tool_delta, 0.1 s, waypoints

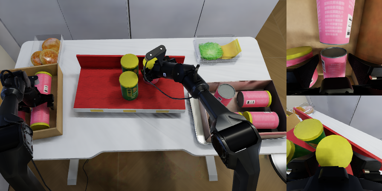R 31 719 524, -45 67 59, 80 1 60, 73. L -421 805 386, -6 100 3, 98 6 19, 88. Camera 846, 0 88 48, 100 0 0

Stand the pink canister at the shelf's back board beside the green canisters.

R500500500500500499509 L500501507500498499495
